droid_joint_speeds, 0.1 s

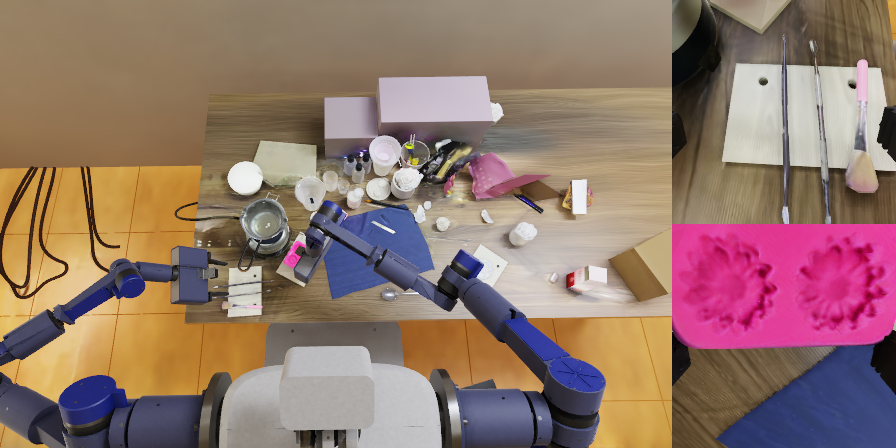R joints -47 105 34 -67 29 98 0, 400 54 50, 3 7 -100, 86 -51 -1, 78. L joints 50 28 -25 -116 -90 48 47, 348 309 99, 8 -66 -74, -99 -11 -1, 81. Camera 57 -12 1310, 35 0 -94, -2 -100 0

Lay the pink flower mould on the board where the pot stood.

[-0.03, 0.04, -0.04, 0.17, -0.09, -0.08, 0.05, 0.09, 0.00, 0.00, 0.00, 0.00, 0.00, 0.00, 0.00, 0.00]
